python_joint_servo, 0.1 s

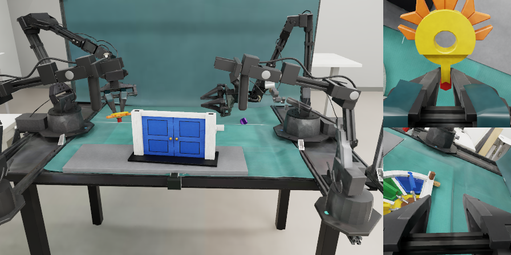R joints -13 4 66 -15 -66 -19, 38 -82 114, -2 99 -12, 91 7 41, 37. L joints -13 -22 47 -21 51 67, -112 221 106, -32 -18 -93, -37 93 -5, 10. Camera -1175 -92 477, 93 4 -36, 5 -100 0
right.servo_j([-0.220, 0.065, 1.158, -0.267, -1.145, -0.338])
right.gripper.move(0.037)
left.servo_j([-0.222, -0.376, 0.821, -0.359, 0.894, 1.178])
left.gripper.move(0.010)

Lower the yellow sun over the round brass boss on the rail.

right.servo_j([-0.180, 0.158, 1.097, -0.198, -1.276, -0.447])
right.gripper.move(0.038)
left.servo_j([0.071, -0.476, 0.964, -0.709, 0.649, 1.559])
left.gripper.move(0.000)
